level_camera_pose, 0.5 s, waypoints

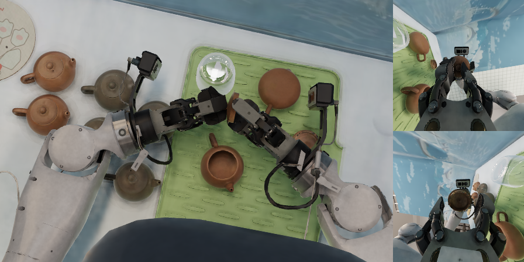R 66 853 237, -74 -8 67, 4 98 17, 76. L 38 853 242, 95 -9 30, -4 -98 -17, 11. Camera 1012, 0 97 22, 100 0 0
R516713309426492567504598517076 L510713311595491530496402483011

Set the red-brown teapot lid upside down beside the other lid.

R515713310426492567504599517075 L510713311595491530496402483000
